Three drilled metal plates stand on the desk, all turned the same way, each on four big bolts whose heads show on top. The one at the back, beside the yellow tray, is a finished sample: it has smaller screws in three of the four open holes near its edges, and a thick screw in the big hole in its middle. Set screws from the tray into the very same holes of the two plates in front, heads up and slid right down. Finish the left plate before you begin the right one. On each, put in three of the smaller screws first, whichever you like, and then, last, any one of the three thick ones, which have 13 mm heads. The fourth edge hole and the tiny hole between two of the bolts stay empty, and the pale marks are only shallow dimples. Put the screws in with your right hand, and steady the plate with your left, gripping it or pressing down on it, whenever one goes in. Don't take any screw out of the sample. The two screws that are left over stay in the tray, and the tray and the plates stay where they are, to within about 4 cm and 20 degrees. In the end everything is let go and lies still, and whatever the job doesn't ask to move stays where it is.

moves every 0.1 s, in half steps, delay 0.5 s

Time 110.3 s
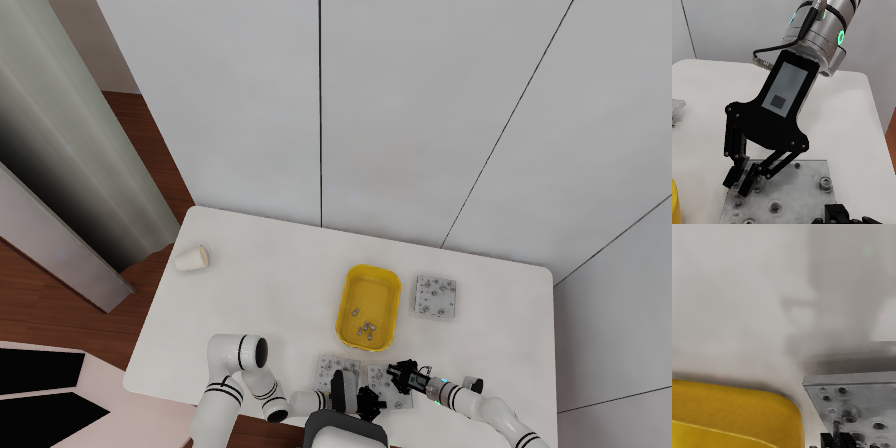C562 R544825313440567543465526410009e615737239 L541826291581558505506501400000e461730305

R500506500 L496506499
R500504500 L496506499
L496506499
L496506499
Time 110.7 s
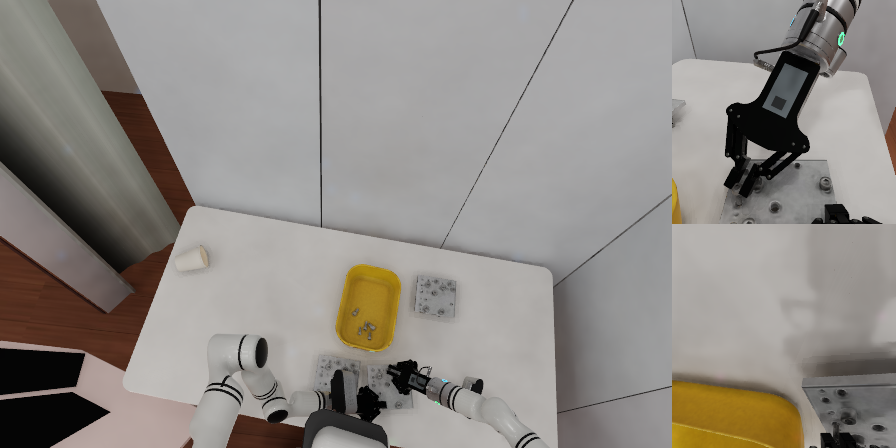C562 R544825313440567543465526410009e615738239 L541826291581558505506501400000e461730305

L496506499
L496506499
L496506499
L496506499
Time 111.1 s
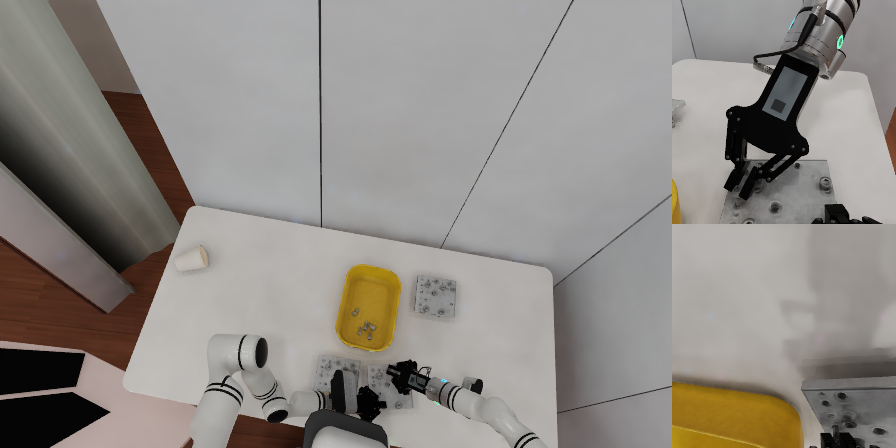C562 R544826313440567543465526410009e614738239 L541826291581558505506501400000e461730305

L496506499
L496506499
L496506499
L496506499
L496506499
L496506499
R500504500 L496506499
R500506500 L496506499
R499504498498500501514 L496506499
L496506499
L496506499
R500500500500500500492 L496506499
R500500500500500500491 L496506499
R500500500500500500494 L496506499
L496506499
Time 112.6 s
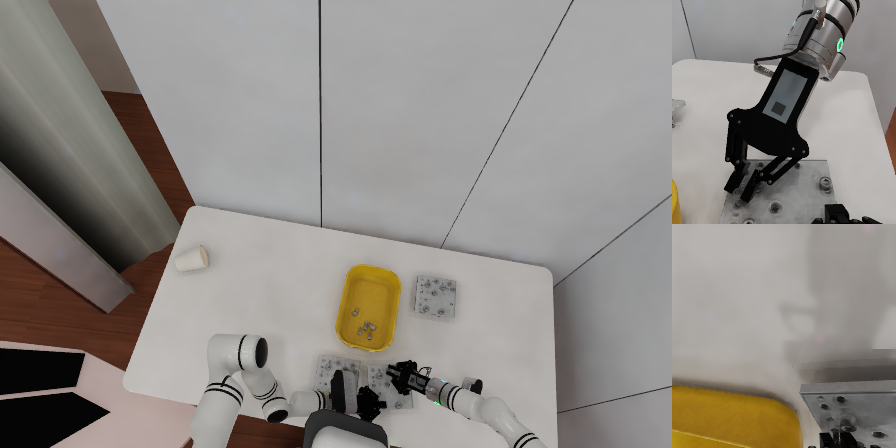C562 R544827313440567543465525410016e614739239 L541826291581558505506501400000e461730305

L496506499
L496506499
L496506499
L496506499
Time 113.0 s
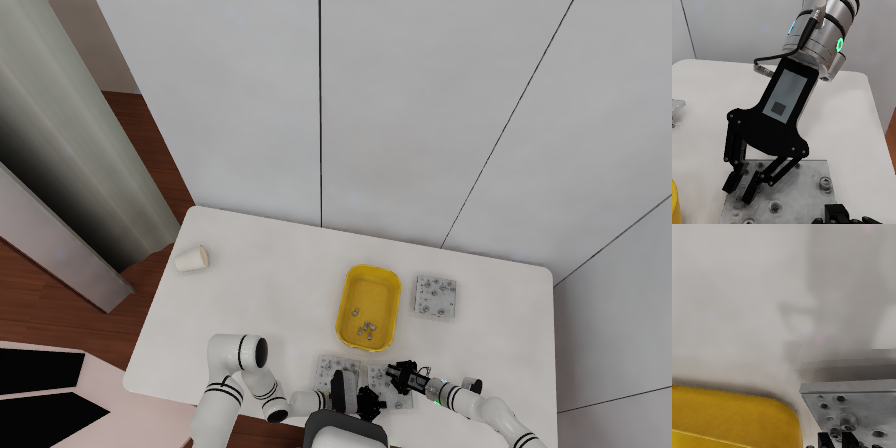C562 R544827313440567543465525410014e614738239 L541826291581558505506501400000e461730305

R503488497504492493500 L496506499
R507474496506482486500 L496506499
R504466507510468476500 L496506499
R499468517512460471500 L496506499e485504500
R484466532517454472500 L498502501e486502502
R479472535519452472500 L500498500
R470478534519450472500 L492482500
R466480535519452472500 L485464500
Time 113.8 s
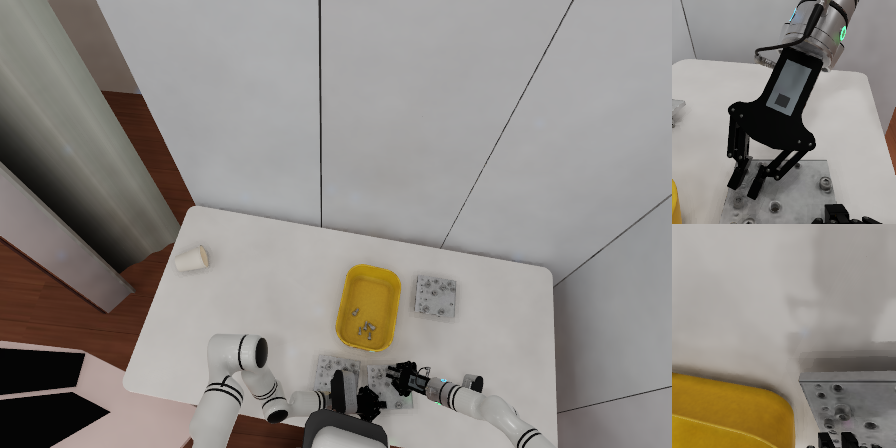C562 R544824311440571538474528408013e616734244 L541826291581558505506501400000e460730305

R463484538519454472500 L462464505
R459484537521454471500 L440472507
R458486535522456469500 L437486504
R460488533524458468500 L451490504
